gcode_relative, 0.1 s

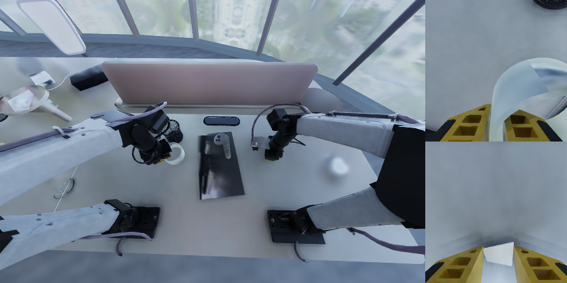R 273 -261 16, -5 -3 -100, 97 -23 -4, 26. L 219 210 86, 2 -2 -100, 51 -86 2, 7. Camera 57 1 560, 45 1 -89, 2 -100 0

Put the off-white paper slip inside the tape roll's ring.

T1 G91 G1 X-0.4 Y11.9 Z12.0 A0.0 B-0.1 C-3.9 S21.8
T2 G91 G1 X0.2 Y0.0 Z0.3 A0.0 B0.0 C0.0 S3.1
